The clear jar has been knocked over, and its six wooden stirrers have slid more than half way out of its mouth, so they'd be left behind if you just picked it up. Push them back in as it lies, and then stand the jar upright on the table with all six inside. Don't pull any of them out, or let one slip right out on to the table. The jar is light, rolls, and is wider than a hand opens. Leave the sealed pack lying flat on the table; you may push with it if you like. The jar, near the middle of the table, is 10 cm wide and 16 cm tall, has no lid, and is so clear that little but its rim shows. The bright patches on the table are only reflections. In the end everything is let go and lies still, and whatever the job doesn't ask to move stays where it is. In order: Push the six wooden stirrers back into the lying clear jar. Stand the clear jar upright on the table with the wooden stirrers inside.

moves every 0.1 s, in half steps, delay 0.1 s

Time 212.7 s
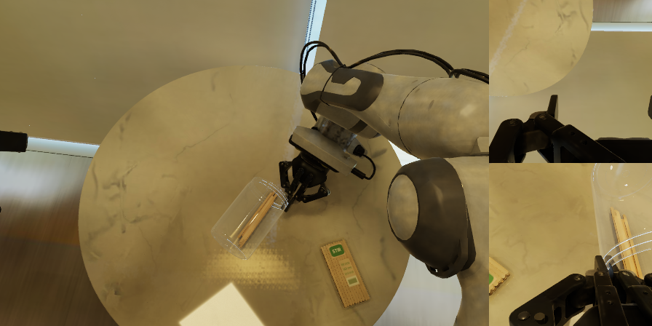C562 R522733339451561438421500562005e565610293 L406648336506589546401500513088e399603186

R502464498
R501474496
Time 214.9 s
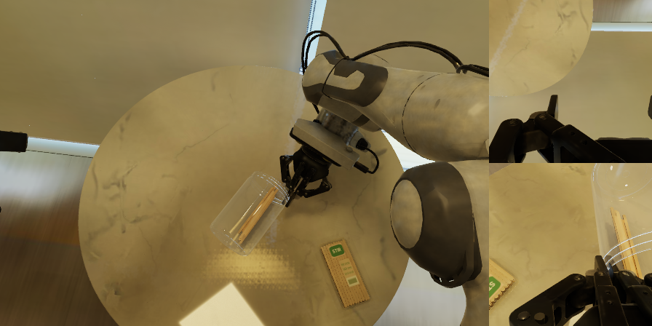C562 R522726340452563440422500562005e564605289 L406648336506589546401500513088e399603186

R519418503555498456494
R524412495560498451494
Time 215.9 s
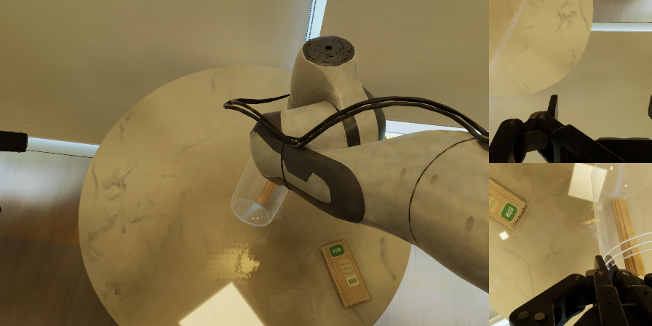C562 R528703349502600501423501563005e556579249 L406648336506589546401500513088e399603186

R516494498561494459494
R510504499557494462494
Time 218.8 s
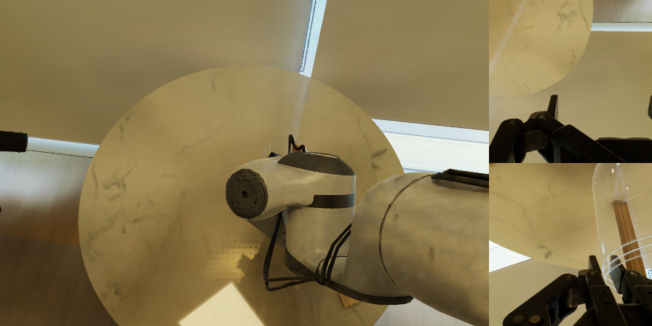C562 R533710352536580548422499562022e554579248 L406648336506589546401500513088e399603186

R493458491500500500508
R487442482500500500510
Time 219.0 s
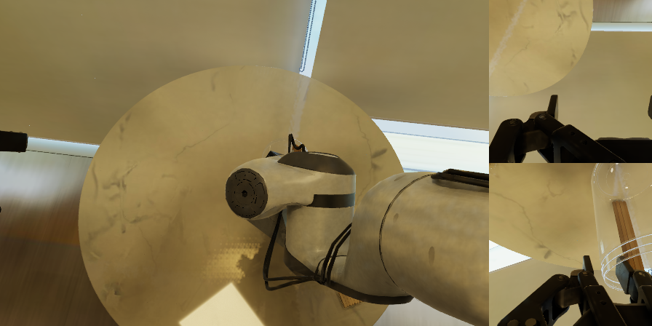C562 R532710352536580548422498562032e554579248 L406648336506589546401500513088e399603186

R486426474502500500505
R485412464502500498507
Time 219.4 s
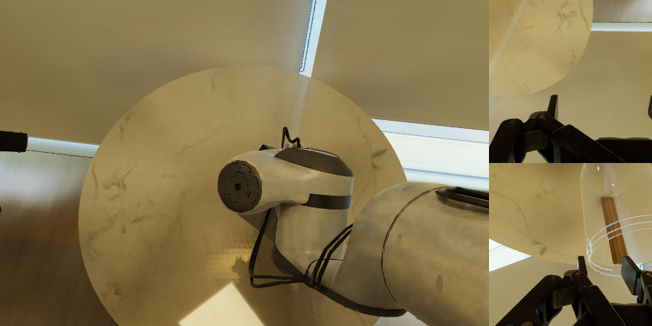C562 R528703351534581548422496562042e554578242 L406648336506589546401500513088e399603186

R485406435
R492420439499500494506
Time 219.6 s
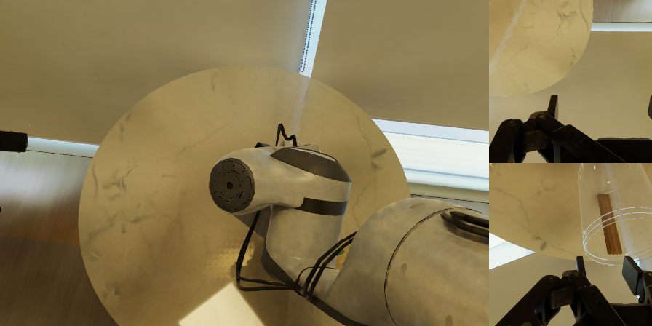C562 R526697349535581548422497562045e554577236 L406648336506589546401500513088e399603186

R496434444
R506456455
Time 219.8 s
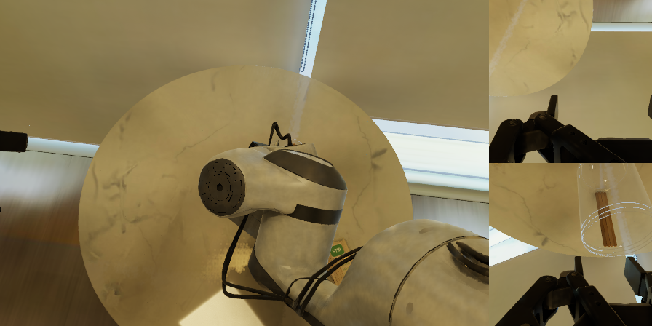C562 R524691346535580548422497562048e555576231 L406648336506589546401500513088e399603186

R509474464
R512484470
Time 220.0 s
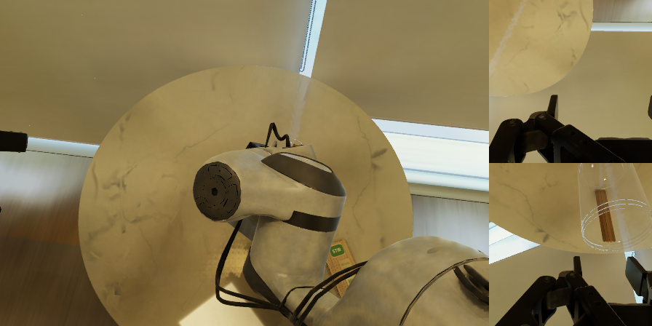C562 R523689345536580549421497562049e555576228 L406648336506589546401500513088e399603186

R513490474
R511490474
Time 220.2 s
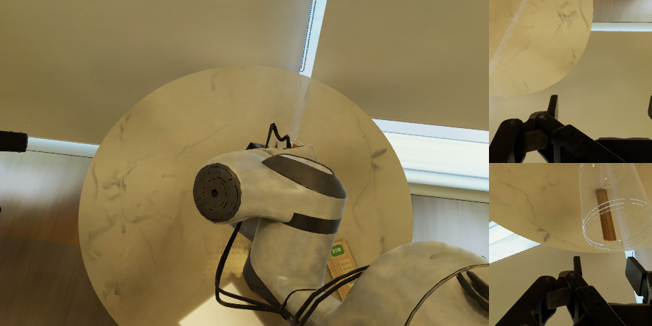C562 R523688344536580549421497562049e555576227 L406648336506589546401500513088e399603186

R511488476
R507488481
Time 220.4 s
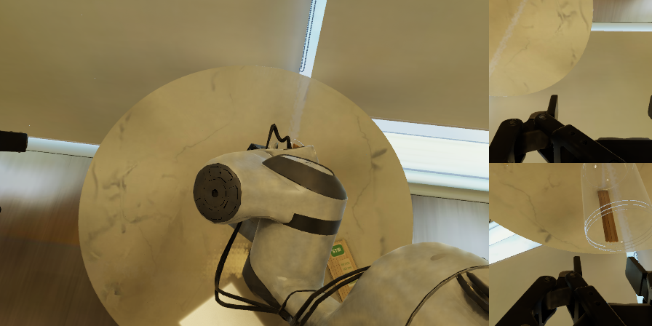C562 R524688343536580548422498562049e555576226 L406648336506589546401500513088e399603186

R506488485
R505494491
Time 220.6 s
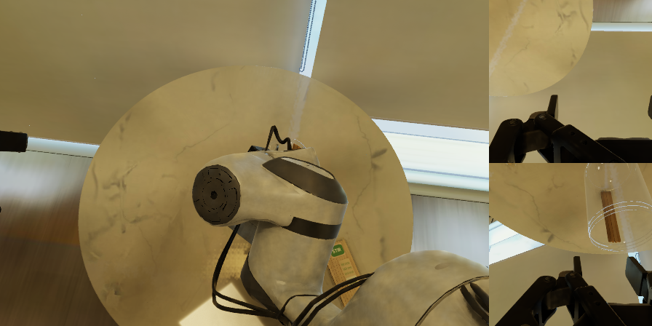C562 R524687342537580548422499562049e556576225 L406648336506589546401500513088e399603186

R504498497
hold
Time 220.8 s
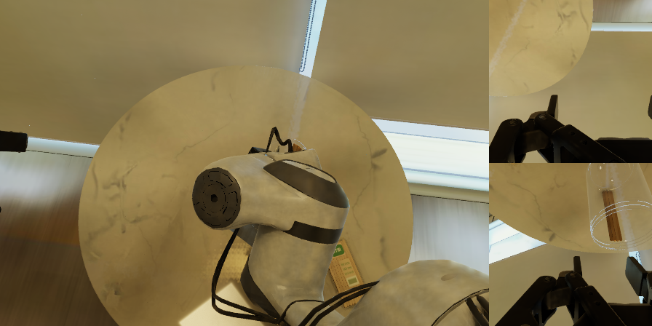C562 R524687341537580548422499562049e556576223 L406648336506589546401500513088e399603186

R501504504
R499504504
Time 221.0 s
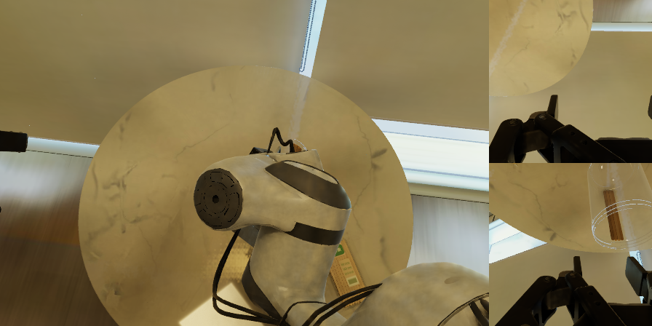C562 R525686341537580548422499562049e556576223 L406648336506589546401500513088e399603186

R497504505
R496504503
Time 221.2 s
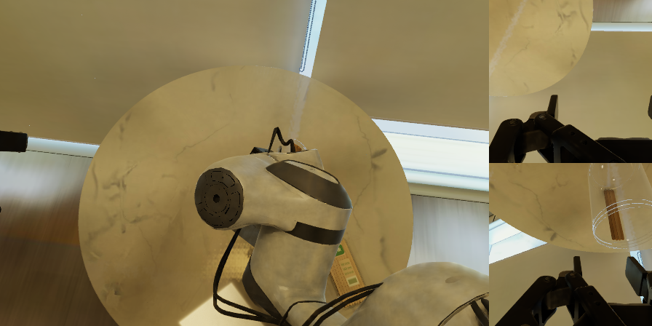C562 R525687341537580548422499562049e556576223 L406648336506589546401500513088e399603186

R496504503
R496504503
R496504503
R496504503
R497502505
R497502505
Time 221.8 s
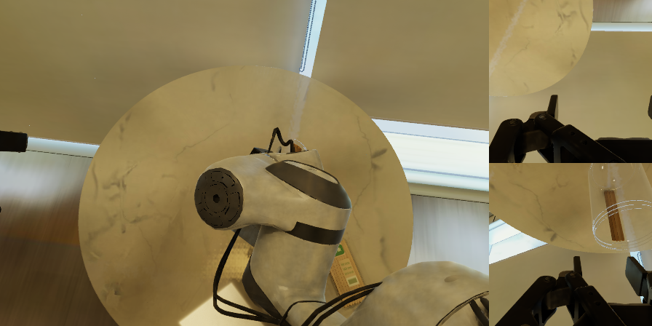C562 R525687341537580548422499562049e556576223 L406648336506589546401500513088e399603186

R497500505
R497498505
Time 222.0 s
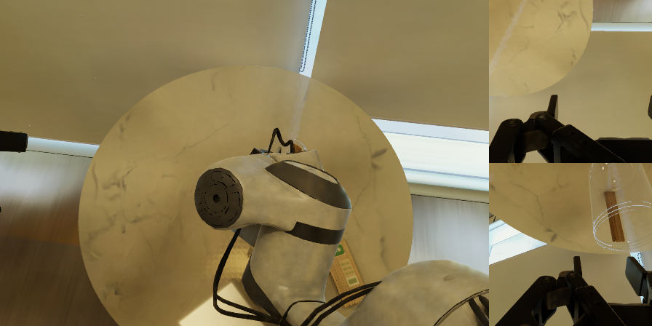C562 R525687341537580547422499562049e556576223 L406648336506589546401500513088e399603186

R497498505
R497498505
R497498505
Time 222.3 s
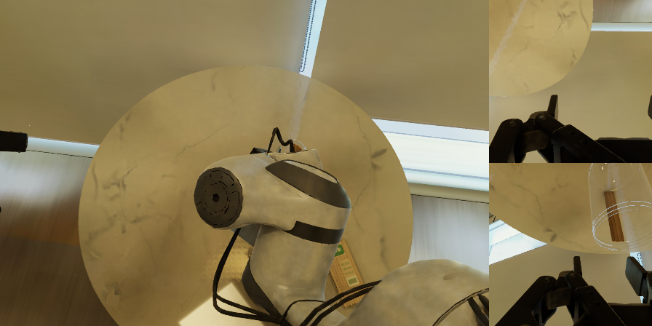C562 R525687341537580547422499562049e556576223 L406648336506589546401500513088e399603186

R498500502
hold
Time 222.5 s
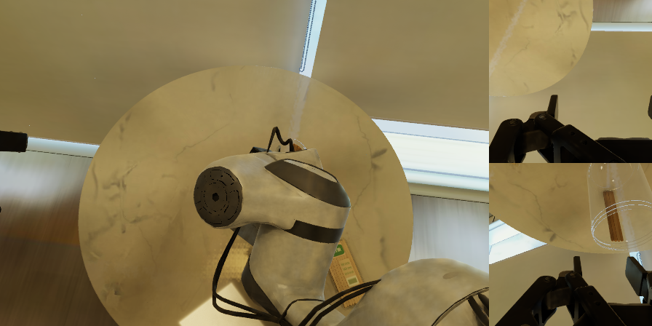C562 R525687341537580548422499562049e556576223 L406648336506589546401500513088e399603186

hold
hold
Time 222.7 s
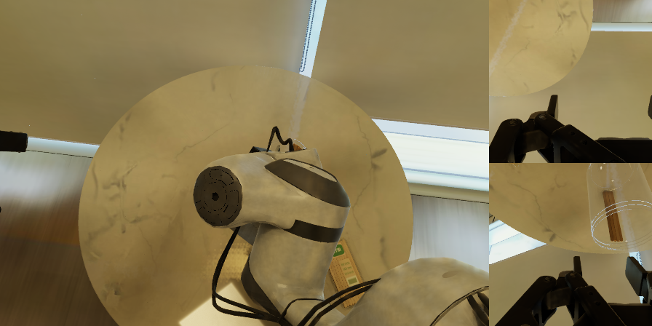C562 R525687341537580548422499562049e556576223 L406648336506589546401500513088e399603186

hold
hold
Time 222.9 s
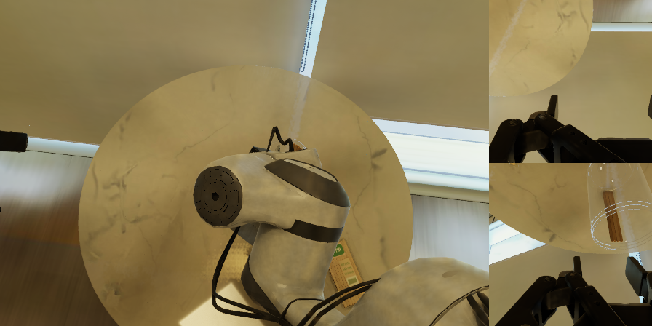C562 R524687341537580548422499562049e556576224 L406648336506589546401500513088e399603186

hold
hold
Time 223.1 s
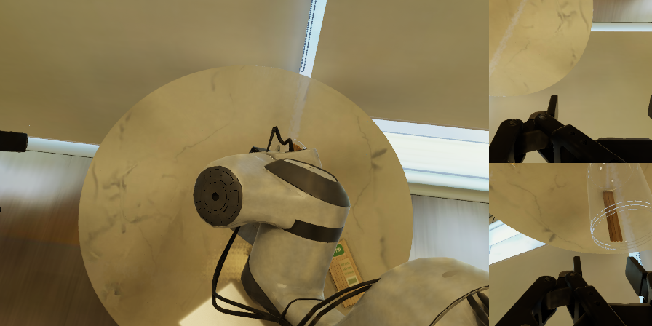C562 R524687341537580548422499562049e556576224 L406648336506589546401500513088e399603186

hold
hold
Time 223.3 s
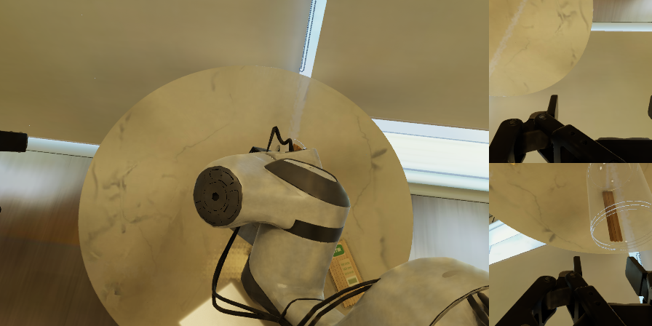C562 R524687341537580548422499562049e556576224 L406648336506589546401500513088e399603186

hold
hold
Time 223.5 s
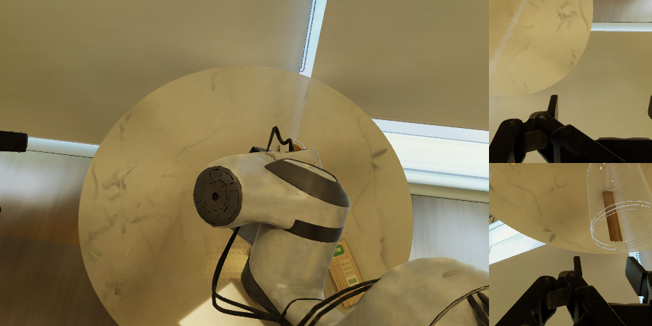C562 R524687341537580548422499562049e556576224 L406648336506589546401500513088e399603186

hold
hold
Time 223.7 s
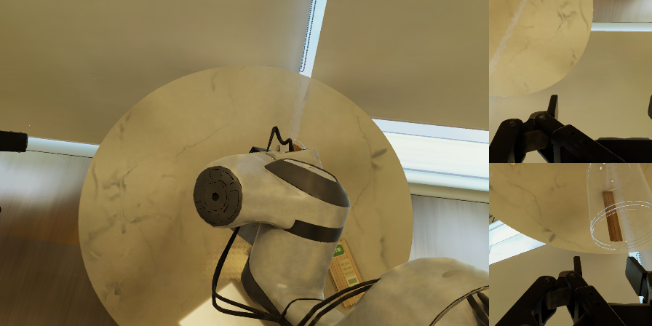C562 R524687341537580548422499562049e556576224 L406648336506589546401500513088e399603186

done
